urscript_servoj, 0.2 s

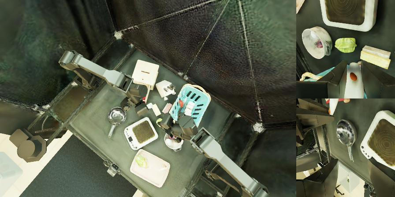R joints 1 77 66 -31 -20 87, 20 -76 229, -18 76 -63, -8 -65 -76, 33. L joints -6 91 76 -42 12 124, 49 56 172, -9 -57 -82, 41 73 -55, 13. Camera -68 -57 971, 22 15 -96, 58 -82 0
servoj([0.0171, 1.3384, 1.1523, -0.5429, -0.3420, 1.5156]) # right
rq_move(156) # right
servoj([-0.1028, 1.5913, 1.3296, -0.7299, 0.2107, 2.1713]) # left
rq_move(218) # left

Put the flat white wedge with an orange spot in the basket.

servoj([0.0340, 1.3300, 1.1412, -0.5192, -0.3596, 1.4757]) # right
rq_move(152) # right
servoj([-0.1632, 1.5728, 1.2461, -0.5278, 0.2281, 2.4855]) # left
rq_move(255) # left
